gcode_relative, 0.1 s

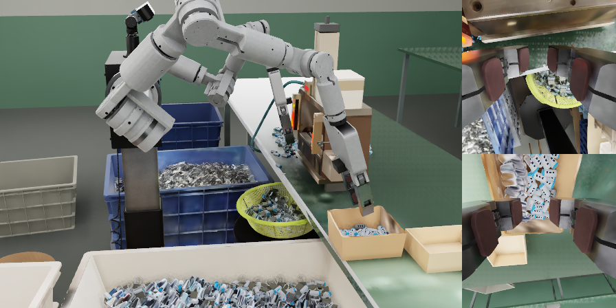R 643 -515 127, 35 8 -93, -1 100 8, 51. L 582 85 129, 23 -18 -96, -20 -97 14, 40. Camera 84 -1769 769, 13 93 -34, 99 -14 0

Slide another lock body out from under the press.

T1 G91 G1 X-4.6 Y0.1 Z4.3 A0.0 B0.0 C0.0 S52.9
T2 G91 G1 X0.0 Y0.0 Z0.0 A0.0 B0.0 C0.0 S36.7
